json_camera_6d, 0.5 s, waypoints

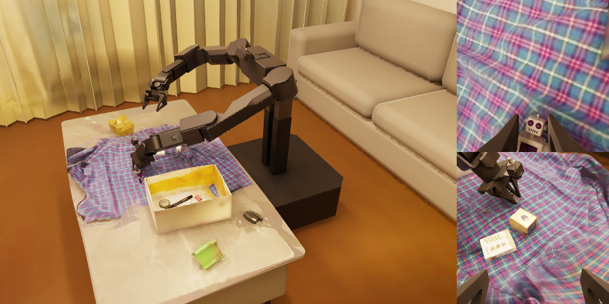R -393 -221 2127, -29 87 -39, -94 -19 28, 76. L -435 74 1989, -49 59 64, 71 -16 69, 24. Base. Camera 1200, 0 -83 -56
{"right": {"position": [-0.393, -0.221, 2.127], "rotation": [-0.173, -0.447, -0.878, -0.941, -0.188, 0.281], "gripper": 0.076}, "left": {"position": [-0.435, 0.074, 1.989], "rotation": [-0.503, -0.794, 0.341, 0.711, -0.156, 0.686], "gripper": 0.024}, "base": [0.000, 0.000, 0.000]}

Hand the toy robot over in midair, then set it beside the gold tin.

{"right": {"position": [-0.393, -0.221, 2.126], "rotation": [-0.173, -0.448, -0.877, -0.941, -0.188, 0.281], "gripper": 0.077}, "left": {"position": [-0.425, 0.073, 1.986], "rotation": [-0.518, -0.772, 0.369, 0.721, -0.162, 0.674], "gripper": 0.020}, "base": [0.000, 0.000, 0.000]}
